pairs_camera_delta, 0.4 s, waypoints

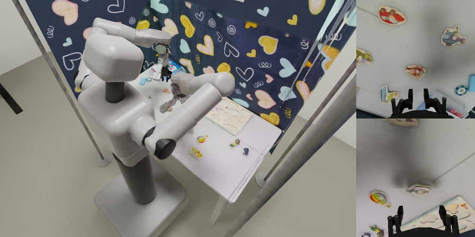R 81 -9 1312, 28 55 79, -9 -80 60, 69. L -83 -247 1453, 0 60 80, -97 -19 14, 21. Camera 1118, 0 -60 -80

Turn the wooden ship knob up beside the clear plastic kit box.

R: position x=+3 y=+39 z=+47 rotation rx=-0.3 ry=+0.6 rz=+1.1 grip=+1 | L: position x=-1 y=+0 z=+1 rotation rx=+0.0 ry=+0.0 rz=+0.0 grip=+1
